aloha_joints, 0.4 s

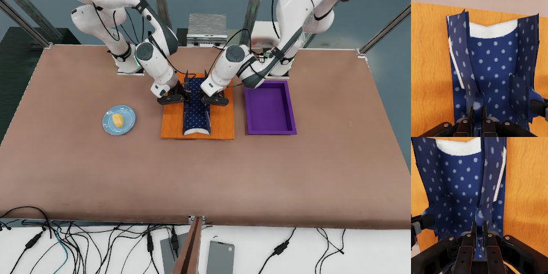R joints 25 8 22 -132 19 152 31, 377 -84 166, 0 31 -95, -2 -95 -31, 12. L joints -7 20 -43 -122 2 150 -51, 378 20 166, 0 -31 -95, 1 -95 31, 12. Camera 838 29 932, -32 -1 -95, -2 100 0
[-0.129, 0.346, -0.749, -2.136, 0.029, 2.610, -0.885, 0.13, 0.431, 0.135, 0.383, -2.312, 0.336, 2.656, 0.540, 0.13]

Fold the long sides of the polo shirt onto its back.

[-0.057, 0.334, -0.825, -2.189, -0.053, 2.686, -0.800, 0.00, 0.413, 0.110, 0.422, -2.352, 0.471, 2.703, 0.431, 0.00]
